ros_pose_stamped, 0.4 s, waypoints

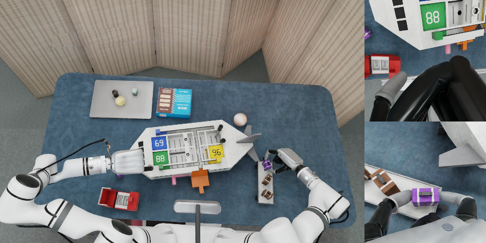R 343 -328 69, -15 70 -69, 97 25 4, 37, tips 2 95 126, -7 128 147, -14 80 85, -30 80 74, -46 82 67. L 256 200 280, 0 -26 -97, 2 -97 26, 53, tips 10 88 132, 27 135 147, 22 86 74, 40 82 70, 57 84 61. Camera -16 50 1337, 40 0 -92, 3 -100 1
right_pose: {position: {x: 0.3434, y: -0.3284, z: 0.0689}, orientation: {x: -0.559, y: -0.731, z: -0.253, w: 0.298}}
right_gripper: {position: 0.0370}
right_thumb: {thumb_x: 0.0024, thumb_y: 0.0947, thumb_z: 0.1264}
right_index: {index_x: -0.0075, index_y: 0.1278, index_z: 0.1466}
right_middle: {middle_x: -0.0135, middle_y: 0.0804, middle_z: 0.0853}
right_ring: {ring_x: -0.0299, ring_y: 0.0804, ring_z: 0.0741}
right_little: {little_x: -0.0465, little_y: 0.0820, little_z: 0.0667}
left_pose: {position: {x: 0.2560, y: 0.2000, z: 0.2799}, orientation: {x: 0.991, y: 0.009, z: 0.000, w: 0.131}}
left_gripper: {position: 0.0530}
left_thumb: {thumb_x: 0.0099, thumb_y: 0.0882, thumb_z: 0.1317}
left_index: {index_x: 0.0269, index_y: 0.1346, index_z: 0.1472}
left_middle: {middle_x: 0.0216, middle_y: 0.0862, middle_z: 0.0736}
left_ring: {ring_x: 0.0403, ring_y: 0.0818, ring_z: 0.0696}
left_little: {little_x: 0.0568, little_y: 0.0836, little_z: 0.0614}

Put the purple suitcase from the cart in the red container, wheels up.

right_pose: {position: {x: 0.3428, y: -0.3283, z: 0.0782}, orientation: {x: -0.558, y: -0.732, z: -0.253, w: 0.298}}
right_gripper: {position: 0.0000}
left_pose: {position: {x: 0.2564, y: 0.1991, z: 0.2795}, orientation: {x: 0.992, y: 0.016, z: -0.017, w: 0.127}}
left_gripper: {position: 0.0586}
left_thumb: {thumb_x: 0.0097, thumb_y: 0.0889, thumb_z: 0.1310}
left_index: {index_x: 0.0269, index_y: 0.1344, index_z: 0.1472}
left_ring: {ring_x: 0.0404, ring_y: 0.0817, ring_z: 0.0697}
left_little: {little_x: 0.0568, little_y: 0.0836, little_z: 0.0615}
